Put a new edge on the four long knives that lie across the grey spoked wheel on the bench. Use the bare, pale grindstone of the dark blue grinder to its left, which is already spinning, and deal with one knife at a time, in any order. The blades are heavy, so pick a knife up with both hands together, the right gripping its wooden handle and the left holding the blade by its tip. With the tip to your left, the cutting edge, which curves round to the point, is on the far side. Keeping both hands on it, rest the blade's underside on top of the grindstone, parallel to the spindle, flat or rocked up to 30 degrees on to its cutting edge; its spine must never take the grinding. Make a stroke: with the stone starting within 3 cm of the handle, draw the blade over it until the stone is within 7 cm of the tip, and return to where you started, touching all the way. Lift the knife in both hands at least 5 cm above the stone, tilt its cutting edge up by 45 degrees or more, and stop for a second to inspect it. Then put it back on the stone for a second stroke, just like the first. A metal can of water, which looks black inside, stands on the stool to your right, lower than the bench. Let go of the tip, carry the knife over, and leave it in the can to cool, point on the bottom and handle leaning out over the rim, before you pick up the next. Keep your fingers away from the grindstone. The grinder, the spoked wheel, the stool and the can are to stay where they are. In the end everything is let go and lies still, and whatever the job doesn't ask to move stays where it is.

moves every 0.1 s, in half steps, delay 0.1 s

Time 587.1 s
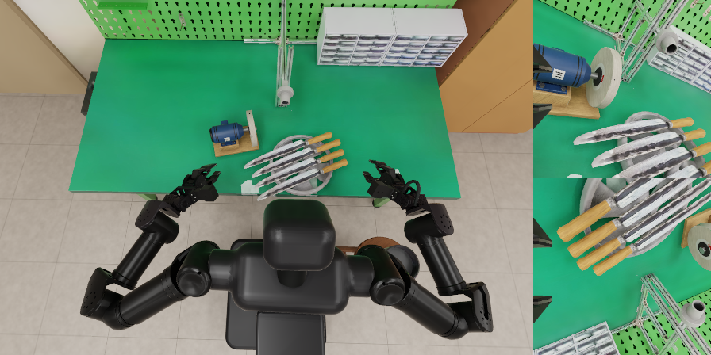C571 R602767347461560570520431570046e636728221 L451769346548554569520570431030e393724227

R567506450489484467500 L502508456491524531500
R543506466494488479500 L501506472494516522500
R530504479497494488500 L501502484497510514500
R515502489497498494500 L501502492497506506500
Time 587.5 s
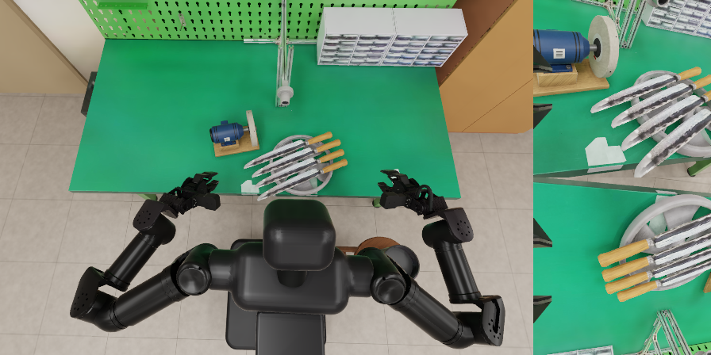C571 R612768340466569564502433574046e636723217 L452770340546565560500568427030e391718227

R506500497
hold
hold
hold
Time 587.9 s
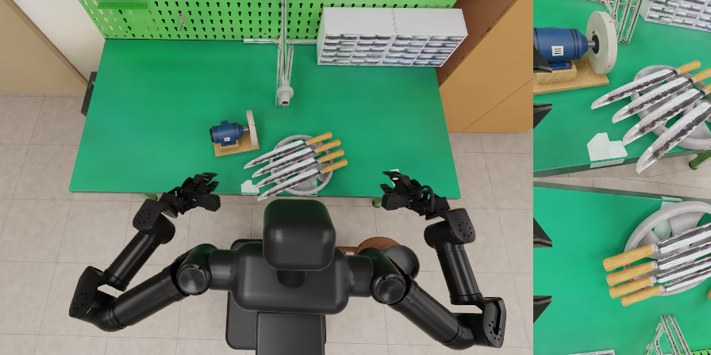C571 R612768339467570563501433575046e636722216 L452770340547565560498568427030e390718227

hold
hold
hold
hold
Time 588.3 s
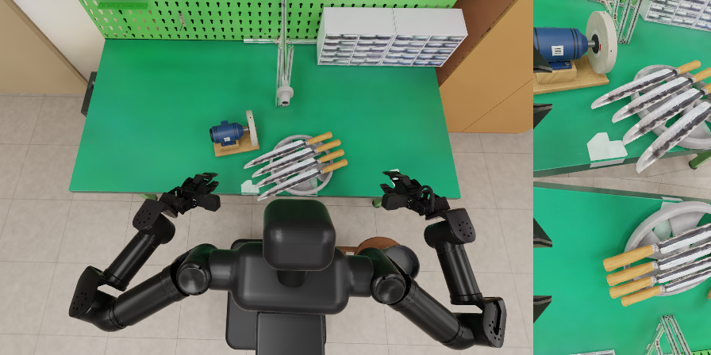C571 R613768339467570563501433575046e636722216 L452770340547565560498568427030e390718227

hold
hold
hold
hold
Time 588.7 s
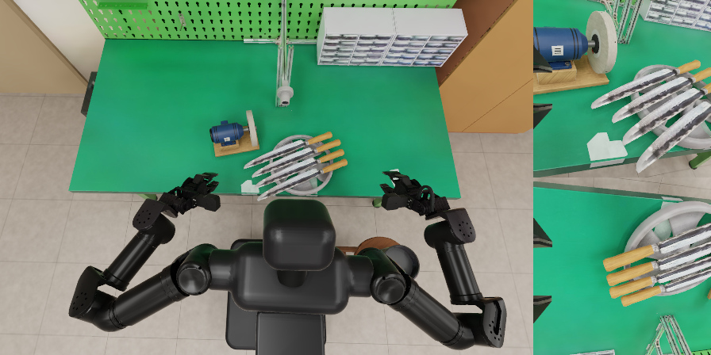C571 R613768339467570563501433575046e636722216 L452770340547565560498568427030e390718227

hold
hold
hold
hold
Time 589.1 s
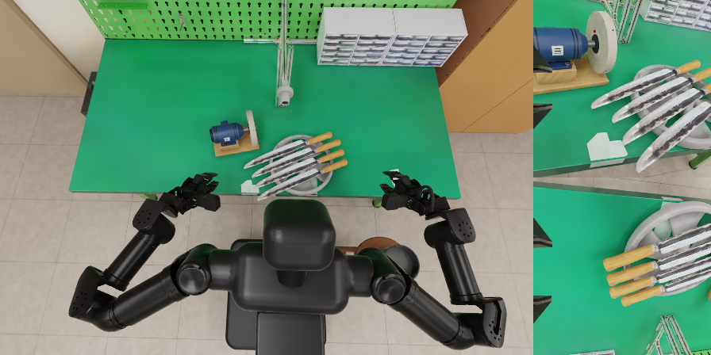C571 R613768339467570563501433575046e636722216 L452770340547565560498568427030e390718227

hold
hold
hold
hold
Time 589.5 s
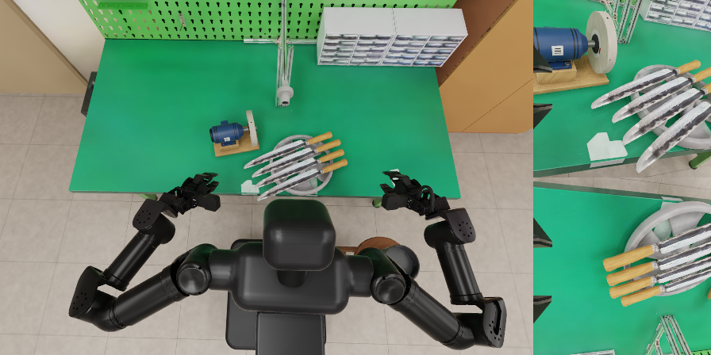C571 R613768339467570563501433575046e636722216 L452770340547565560498568427030e390718227

hold
hold
hold
hold
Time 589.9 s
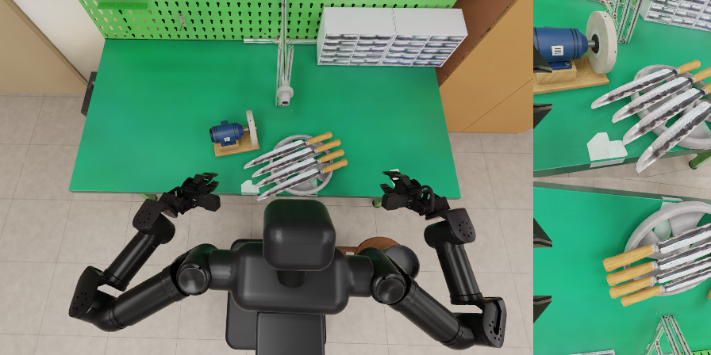C571 R613768339467570563501433575046e636722216 L452770340547565560498568427030e390718227

hold
hold
hold
hold
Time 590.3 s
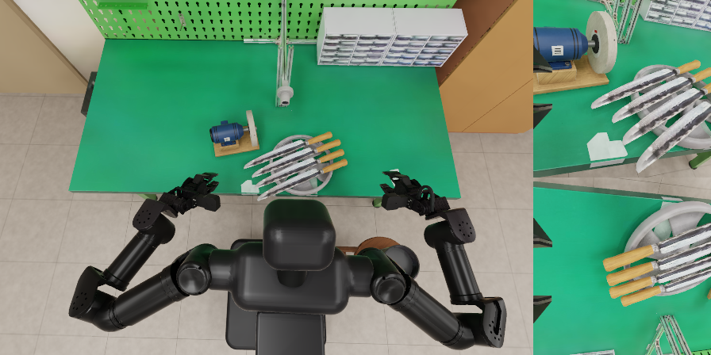C571 R613768339467570563501433575046e636722216 L452770340547565560498568427030e390718227

hold
hold
hold
hold
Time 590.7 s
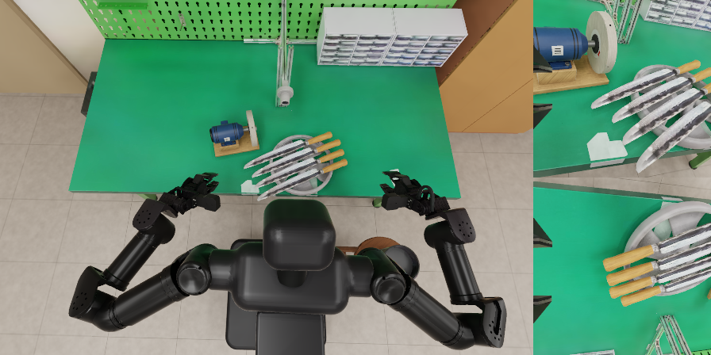C571 R613768339467570563501433575046e636722216 L452770340547565560498568427030e390718227

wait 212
R496508504504498500500 L509508495504496500500
R491516507506494501500 L517516490506494501500
R478536516512486503500 L541538470510490499500
R471550525518480504500 L554554461516486500500
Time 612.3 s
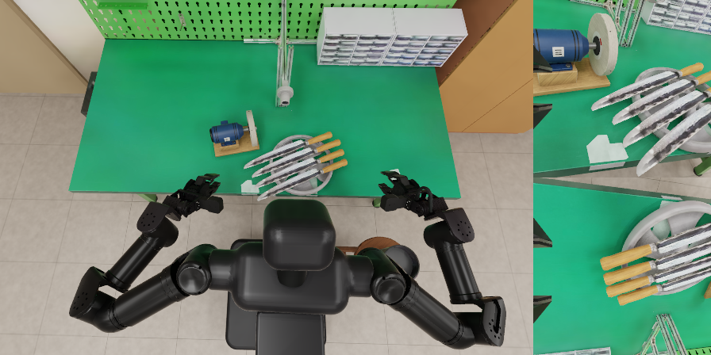C571 R610771341463566566498429570046e637723219 L454773339542561567501573432030e391719227

R463568531520476504500 L576574441516484498500
R458576536524472504500 L587584434520482496500
R456580540524470504500 L599588433520482496500
R458580544524470504500 L600592437524478496500e599632449
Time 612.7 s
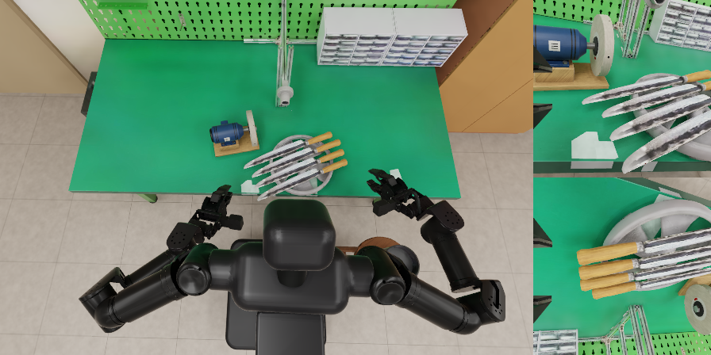C571 R602784348448552568489417555046e641724231 L466786330532550580508583445030e397727224

R461574551524470502500 L610594442529476495500e637642429
R478544538516482500500 L588566458515486493500e601592451
R471540554520480504500 L577562467511488495500
R465544557522478506500 L554548485520484500500
